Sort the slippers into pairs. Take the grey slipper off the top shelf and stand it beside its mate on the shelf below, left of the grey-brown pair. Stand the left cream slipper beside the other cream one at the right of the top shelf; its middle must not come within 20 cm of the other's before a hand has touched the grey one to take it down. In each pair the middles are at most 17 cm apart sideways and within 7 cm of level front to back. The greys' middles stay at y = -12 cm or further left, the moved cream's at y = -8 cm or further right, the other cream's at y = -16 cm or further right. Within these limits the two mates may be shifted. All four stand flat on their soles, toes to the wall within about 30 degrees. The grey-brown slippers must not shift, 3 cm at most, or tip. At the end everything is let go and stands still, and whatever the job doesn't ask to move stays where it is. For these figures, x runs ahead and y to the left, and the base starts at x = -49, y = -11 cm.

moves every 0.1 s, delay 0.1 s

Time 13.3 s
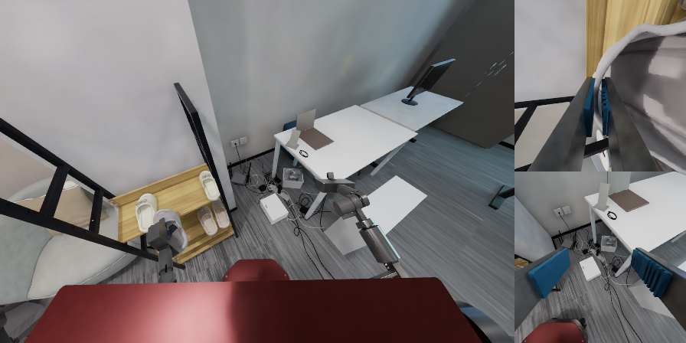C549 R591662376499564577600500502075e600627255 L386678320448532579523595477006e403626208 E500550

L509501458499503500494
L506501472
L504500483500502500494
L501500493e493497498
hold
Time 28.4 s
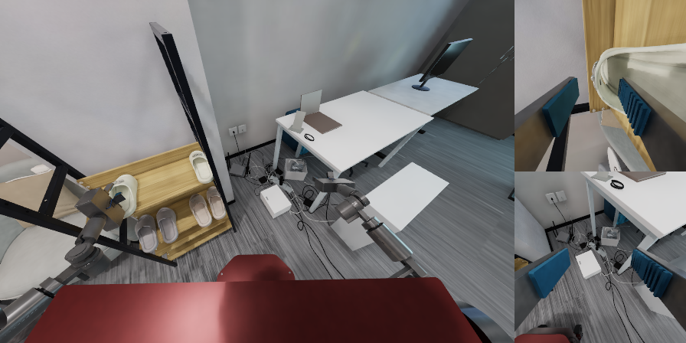C549 R591661376499564577600500502075e613624257 L343638344456528585513596475044e362609216 E500550

L493504518
L495501512
L498500506
L500499502
hold
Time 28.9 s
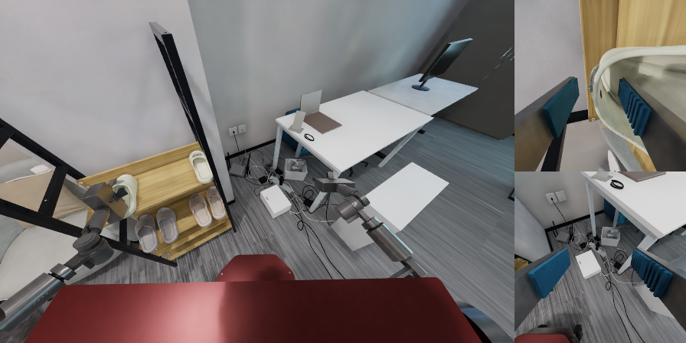C549 R591661376499564577600500502075e613624257 L340640350456528585513596475044e361610222 E500550

hold
L500499501500500500460
L500499501500500500460
L500499500500500500479
L500499500500500500492
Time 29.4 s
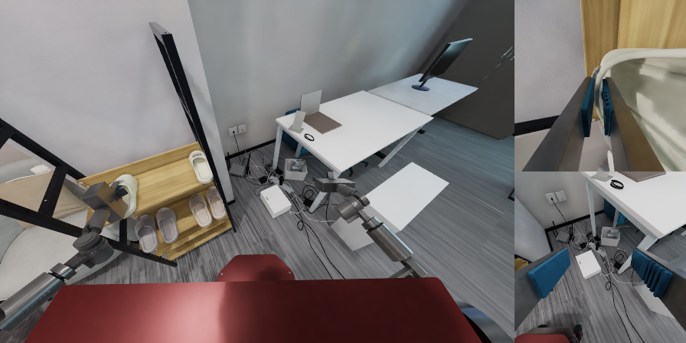C549 R591661376499564577600500502075e613624257 L340639351456527586513596476008e361610222 E500550

L500500500500500500493
L500500500500500500494
L500500500500500500494
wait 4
L500499500
hold
L501495498
L502491496
L503484492
L504478489
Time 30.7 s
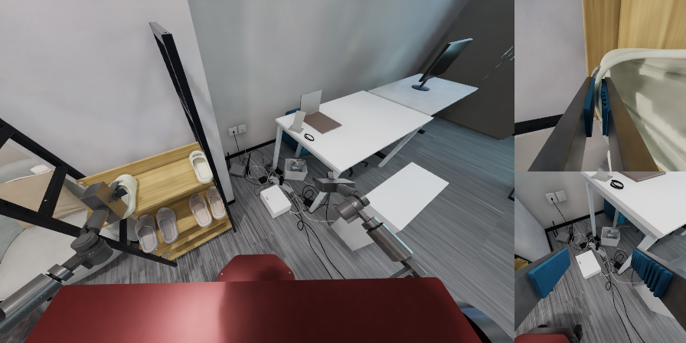C549 R591661376499564577600500502075e613624257 L341637349456528586513596475006e360609222 E500550

L503482492
L503489495
L501494497
L500498499
hold
